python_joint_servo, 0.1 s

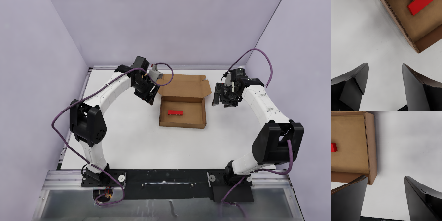R joints 0 91 75 -49 -5 6, 349 -279 155, 42 9 -90, -8 -99 -14, 60. L joints -26 111 100 -57 13 12, 373 100 155, 23 -35 -91, -64 -76 13, 58. Camera -108 13 853, 51 -1 -86, 0 -100 1
right.servo_j([0.000, 1.589, 1.311, -0.850, -0.094, 0.109])
right.gripper.move(0.060)
left.servo_j([-0.446, 1.935, 1.742, -0.992, 0.230, 0.202])
left.gripper.move(0.058)

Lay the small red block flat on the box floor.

left.servo_j([-0.448, 1.939, 1.733, -0.979, 0.239, 0.200])
